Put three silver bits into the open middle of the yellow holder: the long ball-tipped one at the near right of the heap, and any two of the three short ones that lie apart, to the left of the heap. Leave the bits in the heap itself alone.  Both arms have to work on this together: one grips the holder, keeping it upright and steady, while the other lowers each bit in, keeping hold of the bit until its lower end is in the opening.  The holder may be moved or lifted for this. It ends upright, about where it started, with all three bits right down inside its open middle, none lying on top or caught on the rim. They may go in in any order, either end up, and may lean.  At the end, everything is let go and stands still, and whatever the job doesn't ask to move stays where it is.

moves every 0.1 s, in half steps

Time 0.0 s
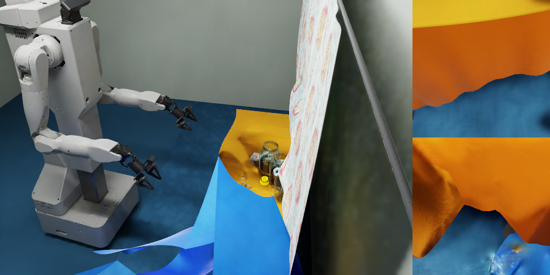C534 R439796581574560470470489405089e297768636 L481799719577561483468515407089e334768758 E500544

B505500499
B510501500
L501496497 B515501500
L501496497 B518501500
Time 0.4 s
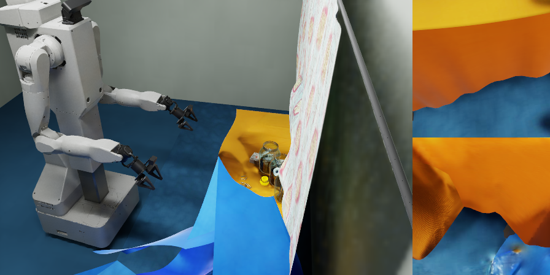C534 R441796581574560470470489405089e299768635 L483799718577561483468515407089e336768758 E500544

B519502500
B519502500
B520502500
B520502500
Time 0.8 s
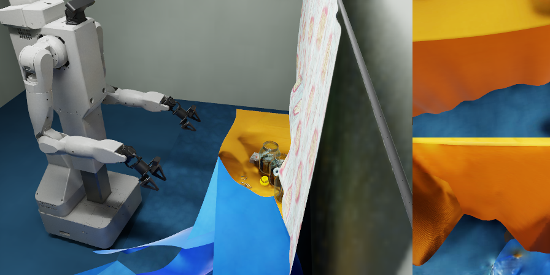C534 R445796579574560470470489405089e304768634 L487799717577561483468515407089e341768757 E500544

B520502500
B520503500
B519503500
B519503500
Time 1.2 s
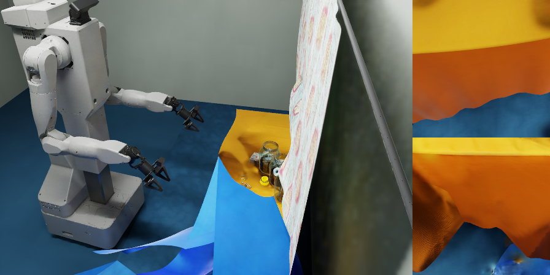C534 R450796578574560470470489405089e309768633 L492799716577561483468515407089e346768755 E500544

B519502500
B520502500
B520502500
B520502500
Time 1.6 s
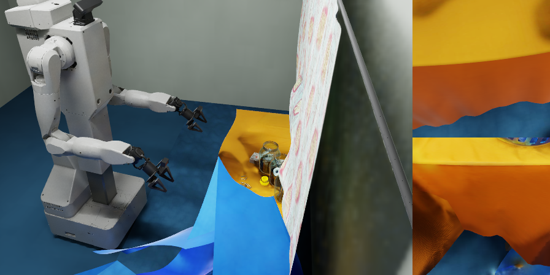C534 R455796577574560470470489405089e313768632 L497799715577561483468515407089e350768754 E500544

B520502500
B520502500
B520502500
B519503500
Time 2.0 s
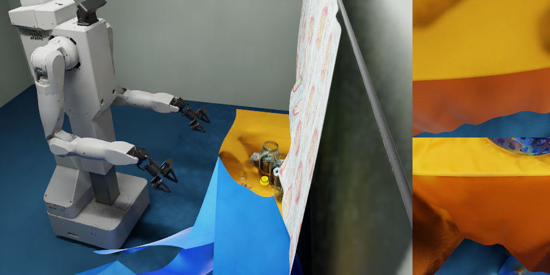C534 R460796576574560470470489405089e318768630 L502799713577561483468515407089e355768753 E500544

B519503499
B519503500
B520502500
B520502500
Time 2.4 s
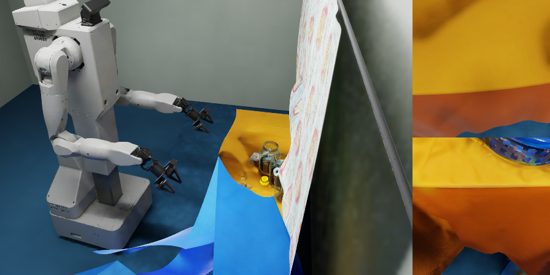C534 R465796575574560470470489405089e323768629 L507799712577561483468515407089e360768752 E500544

B520502500
B520502500
B520502500
B520502500
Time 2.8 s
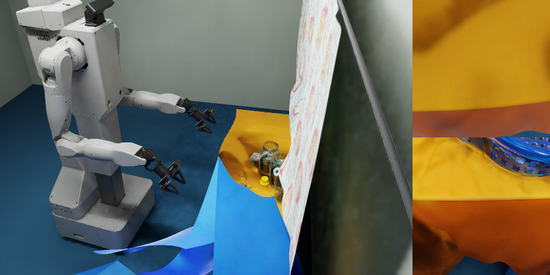C534 R470796573574560470470489405089e328768628 L512799711577561483468515407089e365768750 E500544

B520502500
B519502500
B519503500
B519503500
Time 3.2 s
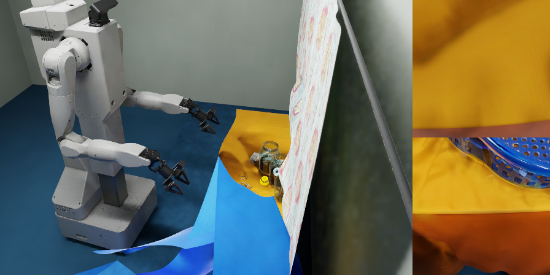C534 R474796572574560470470489405089e333768627 L517799710577561483468515407089e370768749 E500544

B520503500
B520502500
B520502500
B520502500
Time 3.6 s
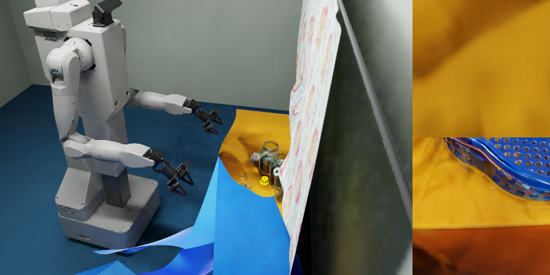C534 R479796571574560470470489405089e338768626 L521799709577561483468515407089e375768748 E500544

B520502500
B519502500
B519502500
B519502500
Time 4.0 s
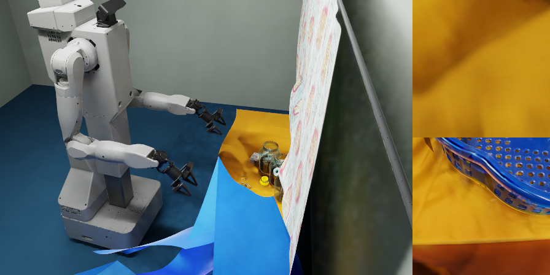C534 R484796570574560470470489405089e342768624 L526799707577561483468515407089e380768747 E500544

B519503500
B520503500
B520503500
B520502500
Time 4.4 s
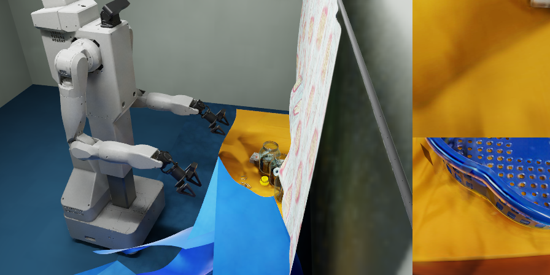C534 R489796569574560470470489405089e347768623 L531799706577561483468515407089e384768746 E500544

B520502500
B520502500
B520502500
B520502500
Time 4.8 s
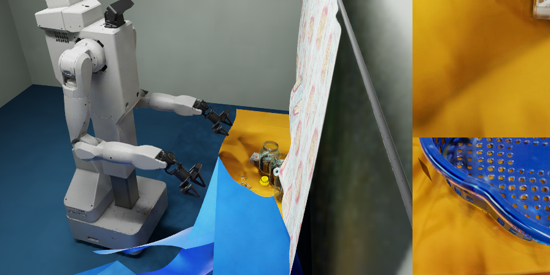C534 R494796567574560470470489405089e352768622 L536799705577561483468515407089e389768744 E500544

B519502500
B519502500
B519503500
B520503500
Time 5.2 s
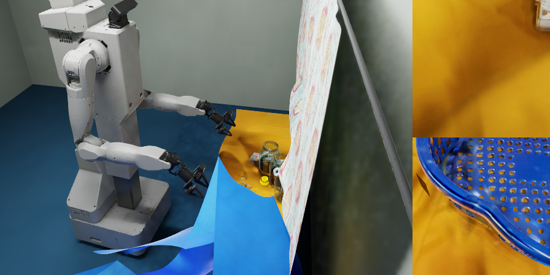C534 R499796566574560470470489405089e357768621 L541799704577561483468515407089e394768743 E500544

B520503500
B520502500
B520502500
B520502500
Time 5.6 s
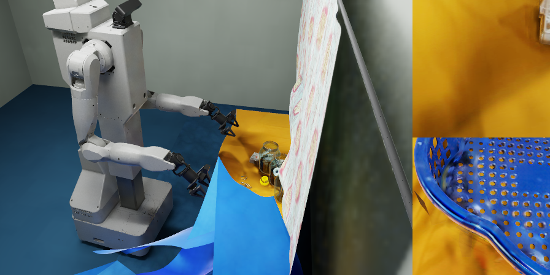C534 R504796565574560470470489405089e362768620 L546799702577561483468515407089e399768742 E500544

B520502500
B520502500
B519502500
B519502500
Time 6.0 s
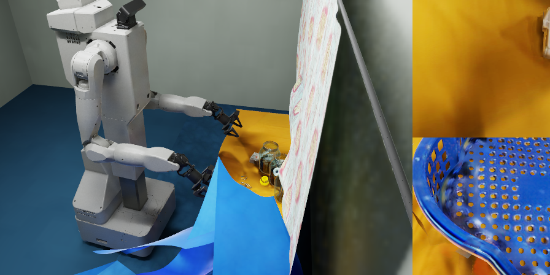C534 R508796564574560470470489405089e367768618 L551799701577561483468515407089e404768741 E500544

B519503500
B520503500
B520503500
B520502500
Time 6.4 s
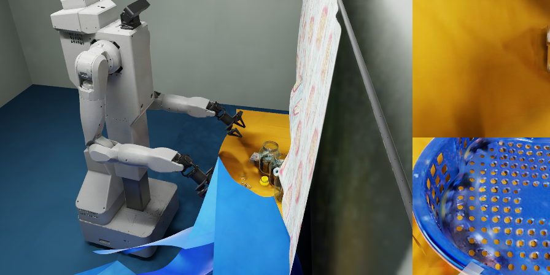C534 R513796563574560470470489405089e371768617 L555799700577561483468515407089e408768740 E500544

B520502500
B519502500
B519502500
B520502500
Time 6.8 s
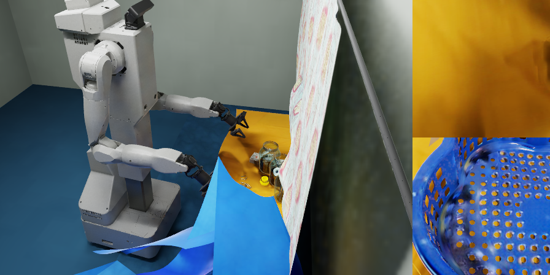C534 R518796561574560470470489405089e376768616 L560799699577561483468515407089e413768738 E500544

B520502500
B520503500
B520503500
B520503500
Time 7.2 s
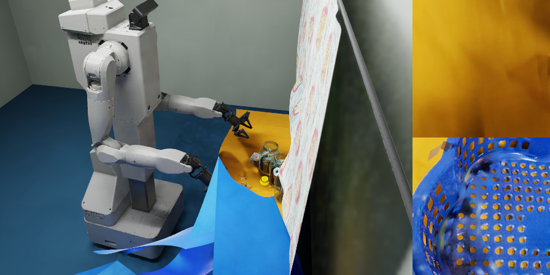C534 R522796560574560470470489405089e381768615 L564799698577561483468515407089e418768737 E500544

B519502500
B520502500
B515502500
B510502500
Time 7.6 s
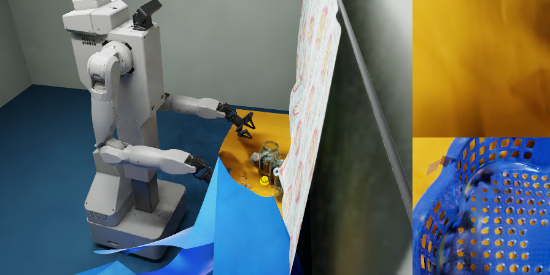C534 R527796559574560470470489405089e386768613 L570799696577561483468515407089e423768736 E500544

B505501500
hold
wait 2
R504498505500492500500 L489502478497504499500
R506494511501482502500 L475502456496506499500
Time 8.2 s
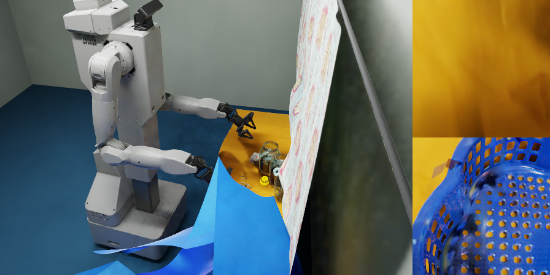C534 R529796560575560473474489404089e386768612 L570798695577561482467515407089e423768735 E500544

R508492510499478503489 L463502439493508498500
R508488504499478503489 L455506428491508499500
R510486505501476502495 L455508433493508498500
R507490502500484500500 L472506459496506499500
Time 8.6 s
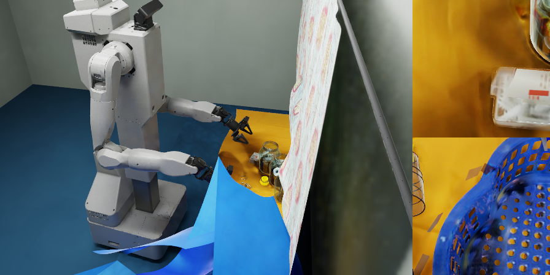C534 R530794563578562486490490401078e384766602 L562799681577559474461510408089e418768732 E500544

R506490500498486501494 L474504460496506499500
R509492508499480503494 L472500453495506497500
R512492517501474502500 L462500437493508498500
R508490497498486501500 L467506450494506500500
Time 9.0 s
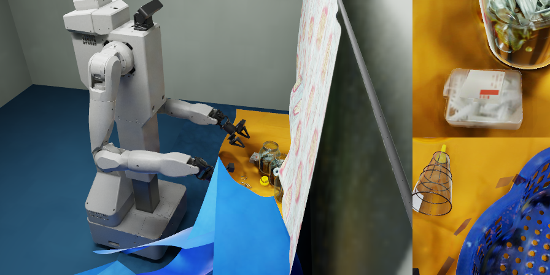C534 R531793566578562497504490401071e384764594 L556799671576557468457507410089e414768730 E500544

R506492492498486501494 L470506455494506500494
R509496508501480502494 L471504451495506497494
R511496515501474502500 L465502438495508497500
R508492499498486501500 L471504451496506499500
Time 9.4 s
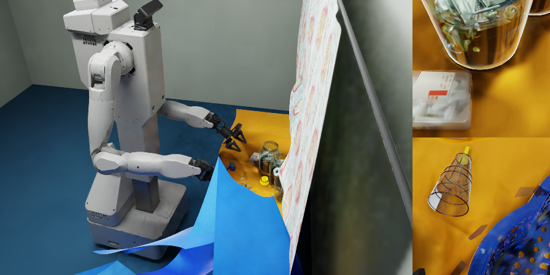C534 R533793569577563508518491402065e385762586 L550799661575555463453504412083e411768728 E500544

R506492494498486501495 L478508453494504500500
R508498506499480503495 L482508447495504497500
R511500513501474502500 L478512434495506497500e504500492
R508494499498486501500 L480508446496506499500e507500502
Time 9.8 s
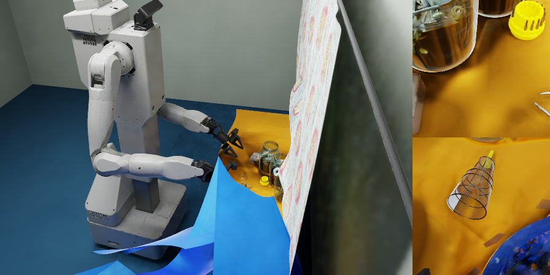C534 R534793571574564519531492405060e387759579 L545801649573553458449501414083e410768725 E500544

R509494495498486501495 L499510454496504499495
R509498508501480502495 L520516458497502497495
R511498513501474502500 L520520434
R509494497498486501500 L508510449
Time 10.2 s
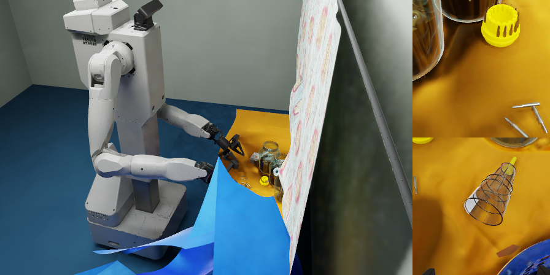C534 R535793573570565529544493410054e390756573 L547805640573552455448500415078e414768721 E500544

R509494495498486501495 L523510454e539502483
R508500506500480500495 L544520460e558500483
R510502511501476502500 L559534461
R510496499498488501500 L547510476
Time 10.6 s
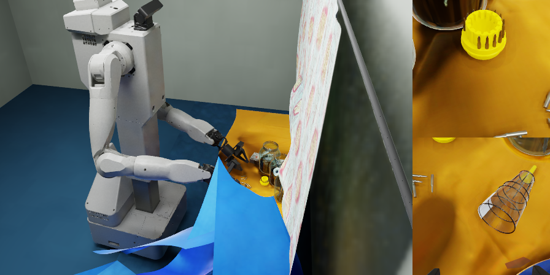C534 R536793575565566538555494417049e394754569 L553810633573552455448500415078e423768717 E500544

R513494502498480501495 L540510468497498499495
R513500515501470502495 L541518463497498499495
R512500504501478502500 L527524474e543496490
R518490498500480500496 L525508479e540496501
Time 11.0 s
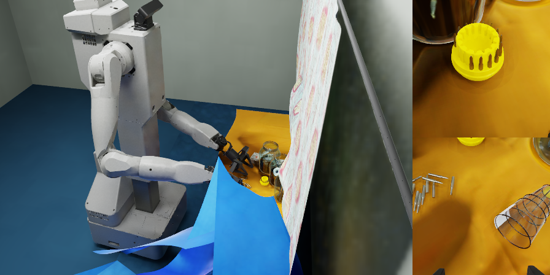C534 R538794578557566549568496427043e400751565 L558813626573552455448499415074e430767712 E500544

R514496510501470502500 L530502484
R518502515499464503492 L527508497
R522494509498464501495 L511502501
R523494513501464502493
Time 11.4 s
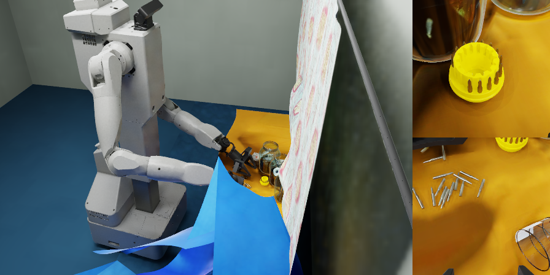C534 R539795581541567562585498447033e409747562 L562813625573551455448500415074e434767712 E500544

R523494511501468502500 Le512500517
R520494510500480500500 Le515500520
R516494509500482500495 L503502503
R512498511500480500495 L511498509
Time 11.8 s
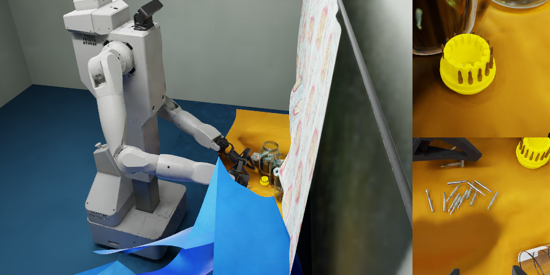C534 R541794584529567568592499462026e419744562 L561814625573551455448499415074e435767714 E500544

R509506509501478502500 L510496505
R512496511502484499500 L503498501
R514494510500486500500
R510498511501482502500 Le511500513
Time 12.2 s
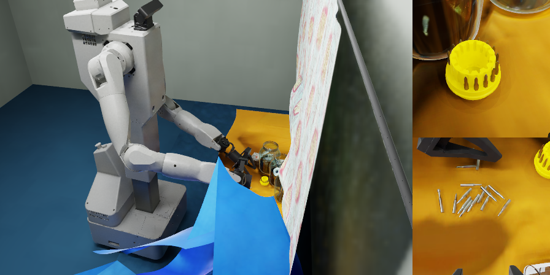C534 R542795586520567572596500474025e425742563 L561814625573551455448499414074e436767714 E500544

R508500504501488502500 Le511500513
R509494503 L503500503
R505496503 L508498506
L505498503
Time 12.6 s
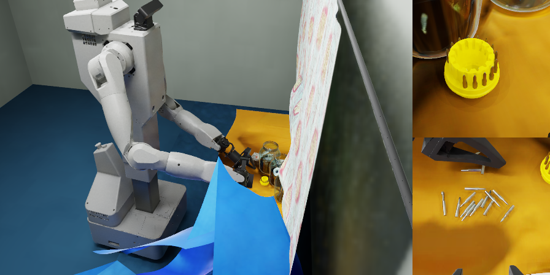C534 R543795587516566573597501477025e429741564 L561814625573551455448499415074e437767715 E500544

hold
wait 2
Re496482476
Re499464452
R500494487e501448441
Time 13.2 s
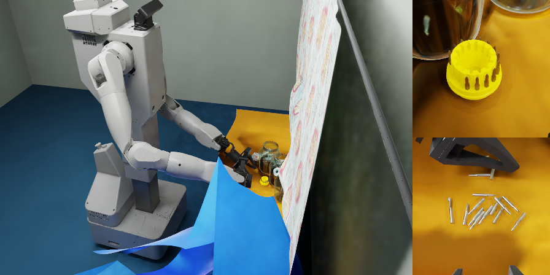C534 R542798590515566574598503478025e429737560 L561814625573551455448499414074e437767715 E500544

R508484472e504442437
R511480471497502497500e510436442
R510484480e514436447
R509486484e518434452
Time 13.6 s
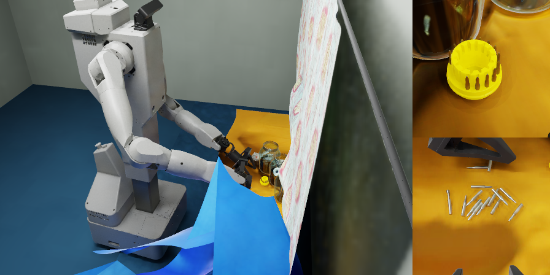C534 R542797588515566573597502477025e431726549 L562814625573551455448499414074e437767715 E500544

R510482486e522432457
R514480485e523432463
R515478487e527432468
R515478487e518452479
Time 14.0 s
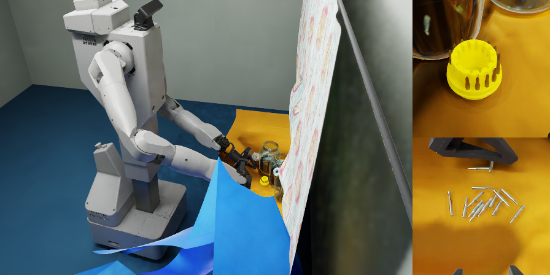C534 R542797588515566573597502478025e435715544 L561814625573551455448499414074e437767716 E500544

R515480487
R511486494
hold
hold
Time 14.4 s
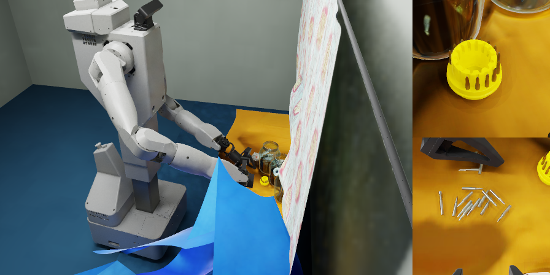C534 R544794586517567573597500477025e436712543 L561814625573551455448499414074e437767715 E500544

hold
L512504492500488500500
L522506484500478500500
L531506466498470501500
L533500447496470499500
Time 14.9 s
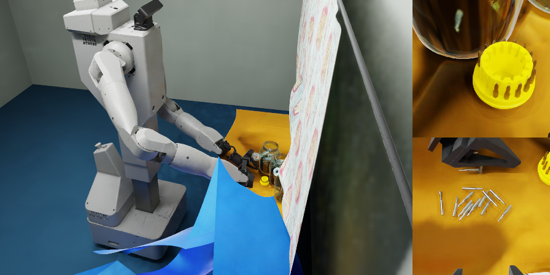C534 R544794587517566573597500477025e436712543 L567817625580552469464501407074e439765707 E500544

L540504451496476499500e547476434
L540506461497488499500e559478463
L546508485501492497500
L539508508502492499500
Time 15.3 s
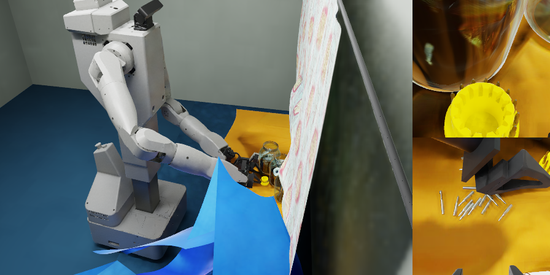C534 R544794586517566573597500477025e436712543 L574819620583551477473500404074e447762697 E500544

L521508495
L515502482e532492502
L511508482e535492505
L517504494
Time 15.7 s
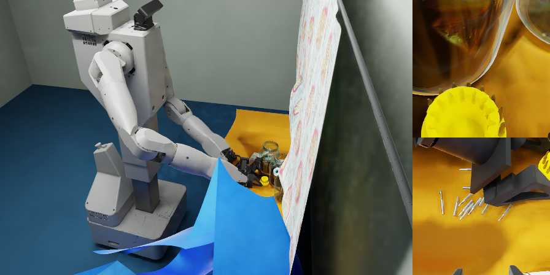C534 R544794586517566573597500477025e436712543 L575822616582551475472498404074e452760697 E500544

L525498511
L518502504
L511504496
L508504493e525494506
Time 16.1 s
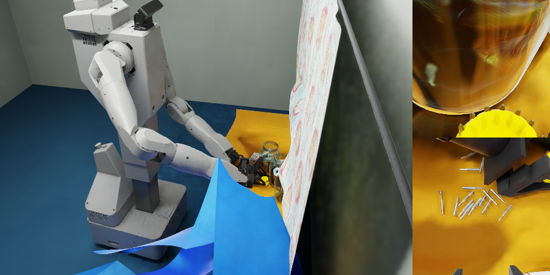C534 R544794586517566573597500477025e436712543 L579823618583551477474499403074e455759696 E500544

L506498492e525494511
L509494497
L513496508501498497463
L506500506501498497463
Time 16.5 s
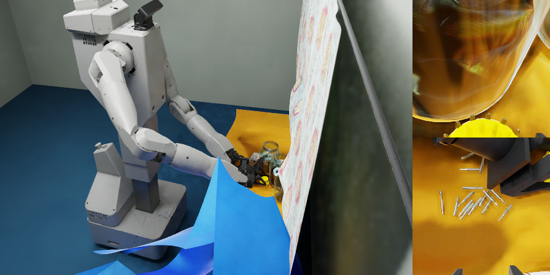C534 R544794586517566573597500477025e436712543 L580822617583551476473499404061e458758697 E500544

L500500500500500500477
L499500498500500500493
L499500498500500500493
L499498498500500500492
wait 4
R496504508492500501500 L497484499
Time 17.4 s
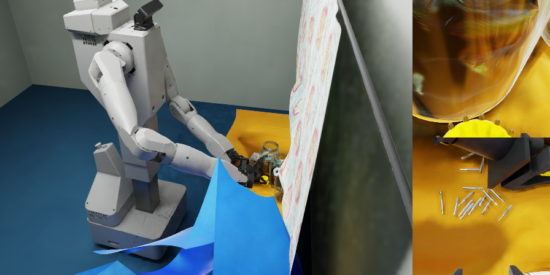C534 R544795587517567572597500477025e436712542 L580822617583551477474499404045e457759698 E500544

R495510516484498503500 L496468499
R492512532474494504495 L483448506499506498490
R498508537468492504495 L466444513500512500490
R501500542472492503495 L447466530500520500490
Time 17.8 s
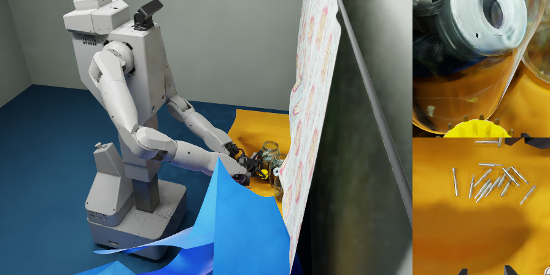C534 R540800591511580559598501479019e437710542 L576810617582550472468499405045e454761705 E500544

R504496539475494502500 L433488539502526499490e467528610
R500500532477494501500 L434502543503526501490e472520606
R497506528477494501500e510508511 L439504544503526501490
R498506530475494502500e511512515 L441496545502528499490
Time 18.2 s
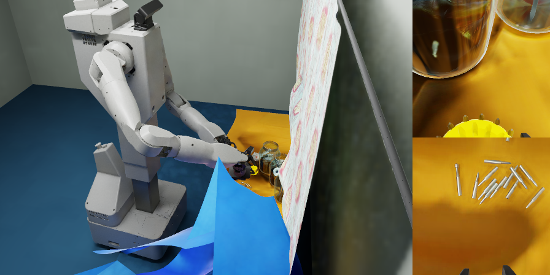C534 R541800596509589544598499482018e440709543 L563810624575551458451500413045e448765723 E500544

R498506532480496503500 L444496534500526500490
R492510528491496503500 L470500523500512500490
R499500511 L491502511
R504496499 L497498497
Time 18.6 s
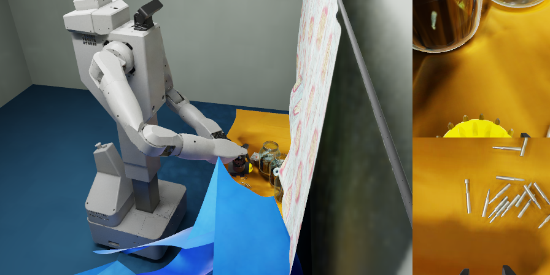C534 R539802602506592539599500485018e442710545 L558811629571551452444500417045e446765733 E500544

R504496492 L500492494
R504498494 L498494494
R503496497 L498496494
R503496497 L499498496
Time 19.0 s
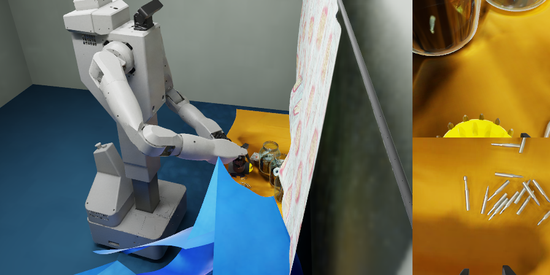C534 R539802601506592539599500485018e442710545 L558810628571551452444500417045e446765733 E500544

R503496497
R505496496
R503496497
R503496497
R503498497
R504498499
R504496499
R504496499
R504496499
R504496499
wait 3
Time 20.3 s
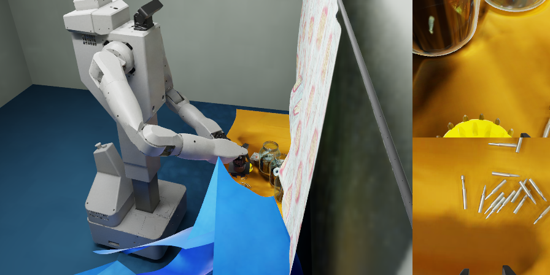C534 R540801601506592539599500485018e442710545 L558810628571551452444500417045e446765734 E500544

hold
L487500513500508500490
L473500526500516500490
L458500550502524499490
L450512571504528501490
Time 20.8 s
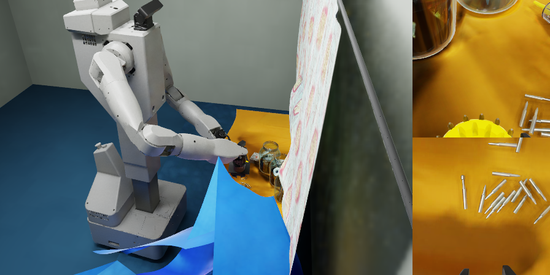C534 R540801601506592539599500485018e442710545 L552807630565549442434498425045e446764743 E500544

Re493514504 L460516564506522500490
Re493516504 L466510564504522499490
R497504503 L460504558502530499490
R488514502 L472500543502522499490
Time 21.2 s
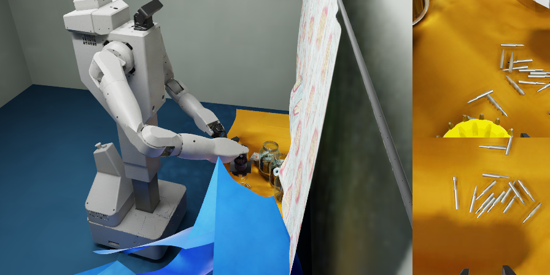C534 R541800601507592539599499485018e442711546 L543808640552550431421499439045e446760760 E500544

R488514508492498503500 L491506562504520499490
R492512515486498503500 L488504565502528499490
R489514531478494505500 L487504574502536499490
R494510544474492504500 L506506589506532498490
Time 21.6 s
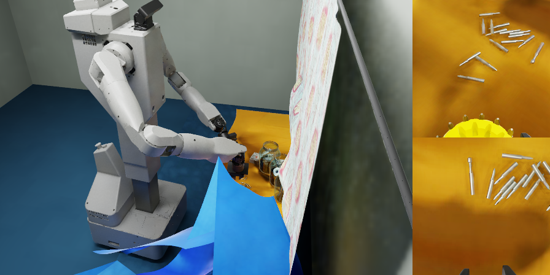C534 R537804601503596527599501486018e443711547 L539809650536550422410498457045e450753773 E500544

R499506553472492503500e535512535 L516502585503532497490
R497506554471492501500e532518538 L518498580501534497490e535458549
R492520551471492501500 L517500570503530497490
R480536547472492505500 L516504560504522499490
